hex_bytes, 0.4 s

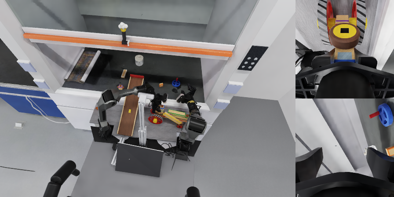R 293 954 771, -13 4 99, -40 91 -9, 74. L 94 1022 632, 39 91 -12, 23 3 97, 31. Camera 1108, 1 82 58, 100 -1 0

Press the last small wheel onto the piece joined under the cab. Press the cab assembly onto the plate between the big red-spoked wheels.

80080080080080080022D8048077FB807810814D1E
